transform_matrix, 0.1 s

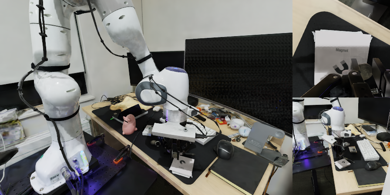R 226 -357 60, -1 -1 -100, -27 96 -1, 23. Camera -214 -557 488, 75 56 -35, 59 -81 -4
matrix: -0.963 -0.268 -0.009 0.226 -0.268 0.963 -0.014 -0.357 0.012 -0.011 -1.000 0.060; gripper: 0.023

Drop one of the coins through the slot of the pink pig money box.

matrix: -0.965 -0.261 -0.001 0.226 -0.261 0.965 0.002 -0.349 0.001 0.002 -1.000 0.063; gripper: 0.013
